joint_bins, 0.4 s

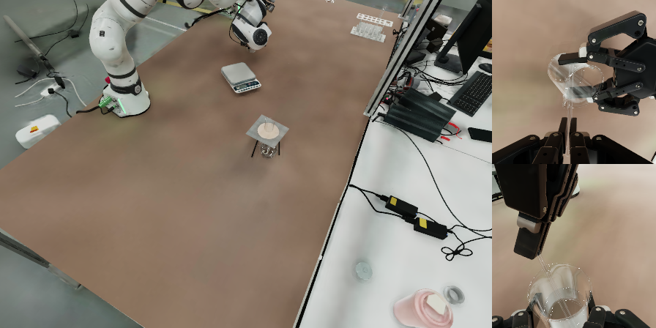R joints 41 48 22 -98 72 144 -129, 257 170 36, -42 69 -59, 85 52 0, 53. L joints -23 -9 -30 -163 -83 149 6, 213 187 96, -15 -54 -83, 32 -82 47, 6. Camera 854 -1153 880, -23 54 -81, 89 46 6

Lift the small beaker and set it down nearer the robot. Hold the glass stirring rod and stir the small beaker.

128 128 129 128 128 129 128 38 133 117 134 128 154 106 98 1
